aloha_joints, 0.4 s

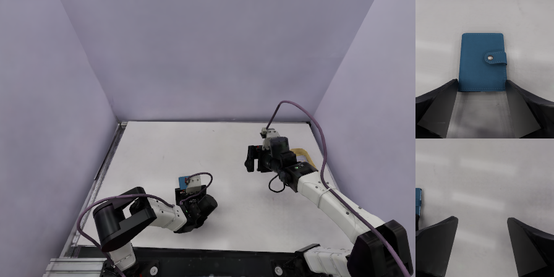R joints 20 75 55 -17 0 12, 352 -171 175, 76 28 -60, 22 -96 -17, 73. L joints -58 101 36 15 -62 -40, 288 109 30, 91 21 -36, 19 -98 -10, 74. Camera -121 20 857, 66 1 -75, 0 -100 -1
[-1.007, 1.760, 0.623, 0.264, -1.077, -0.706, 0.81, 0.341, 1.301, 0.959, -0.301, -0.006, 0.209, 0.80]

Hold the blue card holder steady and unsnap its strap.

[-0.918, 1.685, 0.438, 0.729, -0.778, -0.368, 0.68, 0.452, 1.450, 1.032, -0.281, -0.046, 0.054, 0.69]
